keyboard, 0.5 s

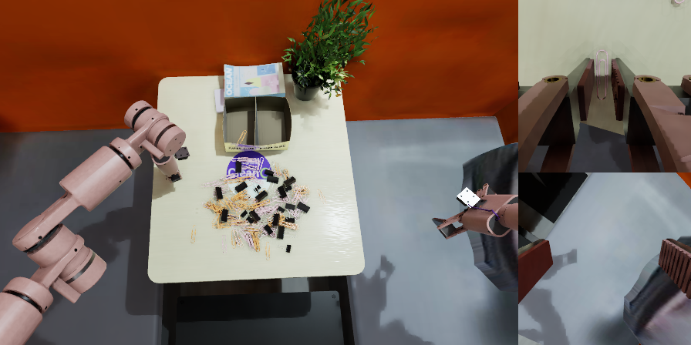R 455 815 203, -3 95 30, 76 -17 63, 81. L -207 928 324, 1 100 0, 40 0 -92, 15. Camera 943, 2 94 34, 100 -2 0

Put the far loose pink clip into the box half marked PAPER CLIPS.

L> a1 w1 x7
